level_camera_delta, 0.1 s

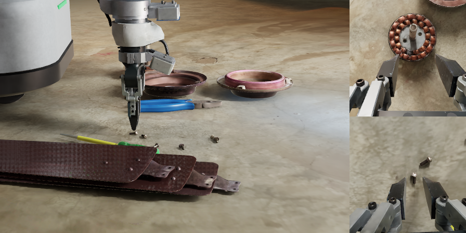R -82 338 1054, 0 100 0, -5 0 -100, 22. L -124 167 1606, 32 90 -28, -65 0 -76, 45. Camera 363, 0 29 96, 100 0 0

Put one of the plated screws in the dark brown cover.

R500501501500501500501 L500500500500500500501
